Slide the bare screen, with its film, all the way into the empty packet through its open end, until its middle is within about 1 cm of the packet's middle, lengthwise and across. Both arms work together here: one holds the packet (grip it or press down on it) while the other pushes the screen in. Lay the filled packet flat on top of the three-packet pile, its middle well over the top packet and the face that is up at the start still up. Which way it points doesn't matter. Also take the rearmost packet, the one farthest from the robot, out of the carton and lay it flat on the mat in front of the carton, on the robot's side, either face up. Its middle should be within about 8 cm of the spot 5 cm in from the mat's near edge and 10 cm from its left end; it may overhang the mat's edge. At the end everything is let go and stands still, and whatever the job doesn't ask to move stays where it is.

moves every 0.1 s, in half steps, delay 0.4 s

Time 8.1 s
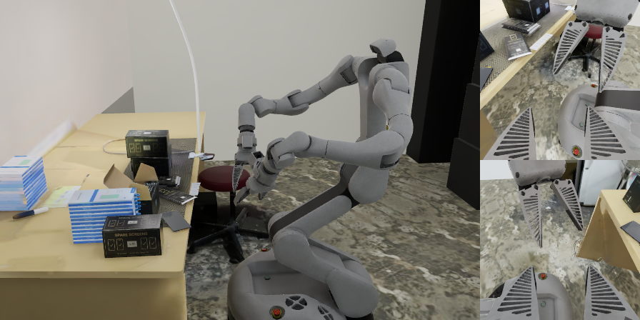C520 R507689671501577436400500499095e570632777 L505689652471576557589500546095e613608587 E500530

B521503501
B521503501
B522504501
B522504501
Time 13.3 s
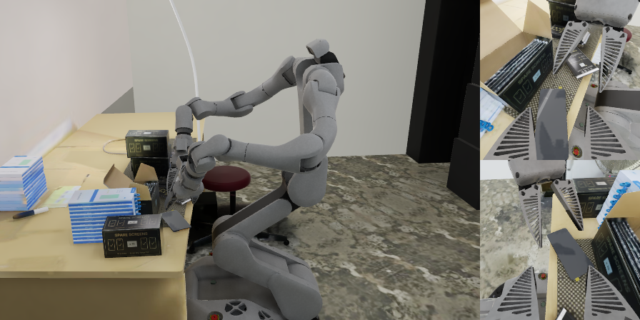C520 R443689662501577436400500498095e506632769 L442689643470576557588500547095e551608580 E500530

hold
hold
hold
hold
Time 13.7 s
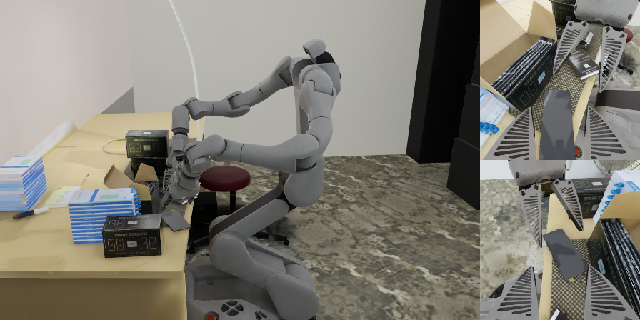C520 R441689662501577436400500498095e503632769 L440689642470576557588500547095e548608580 E500530

L498518500
L494538502
L492546501
L492536503
L492528501
L494524502e488500503
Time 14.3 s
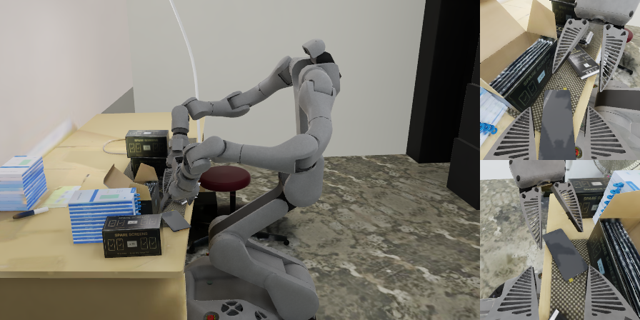C520 R441689662501577436400500498095e503632769 L440693643470576557588499547095e547610580 E500530

L494520500e490498501
L492510497
L496512500
L498514500
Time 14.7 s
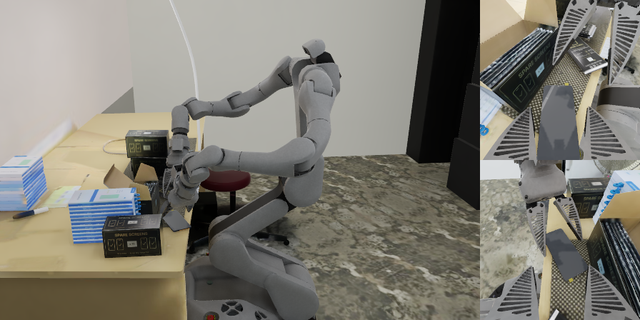C520 R441689662501577436400500498095e503632769 L439700644470577557588499547095e546612582 E500530

L498510498
L498512498
L498514498
L498510498
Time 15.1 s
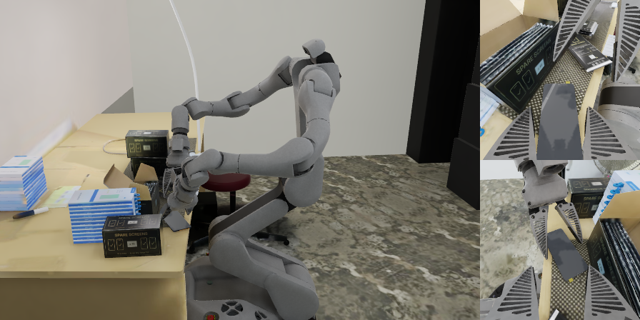C520 R441689662501577436400500498095e503632769 L438702644470576557588499547095e545613582 E500530

L498506498498500500495
L500504498498500500495
L500502496500500500492
L500502496500500500492
